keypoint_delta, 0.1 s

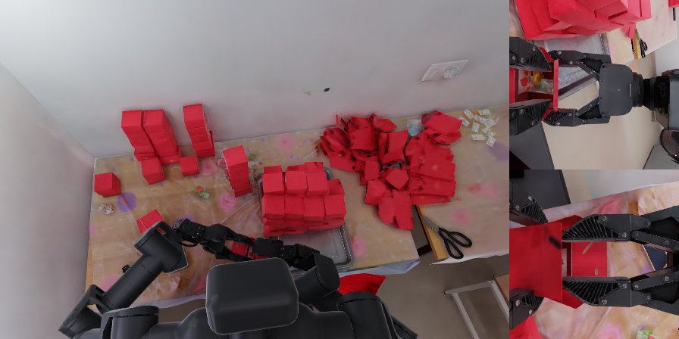R -11 1159 216, -55 83 12, 21 0 98, 74. L -35 1106 220, 82 55 -18, -22 -1 -98, 40. Camera 1245, -2 90 43, 100 2 0

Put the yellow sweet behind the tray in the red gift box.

R500500500509500540491500459 L478475506492513506490513498
